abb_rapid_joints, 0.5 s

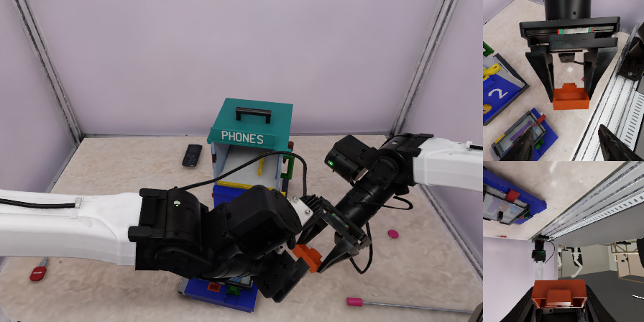R joints 39 86 64 -58 -54 101, 135 -114 181, -44 69 -58, -84 -54 -1, 50. L joints -84 99 86 -34 -20 -18, 111 -64 219, 41 -59 -69, -84 -54 -4, 68. Camera -174 19 664, 76 -2 -65, -2 -100 0
T_ROB_R: MoveAbsJ [39.5,86.2,64.3,-57.6,-53.8,101.2], vmax, fine, tool0;
T_ROB_R: g_MoveTo 50.0;
T_ROB_L: MoveAbsJ [-83.5,99.1,85.9,-33.8,-20.4,-17.6], vmax, fine, tool0;
T_ROB_L: g_MoveTo 68.4;

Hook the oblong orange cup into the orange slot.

T_ROB_R: MoveAbsJ [39.7,86.0,65.3,-56.7,-55.0,102.0], vmax, fine, tool0;
T_ROB_R: g_MoveTo 9.5;
T_ROB_L: MoveAbsJ [-83.8,98.3,85.3,-32.7,-20.6,-17.2], vmax, fine, tool0;
T_ROB_L: g_MoveTo 68.5;
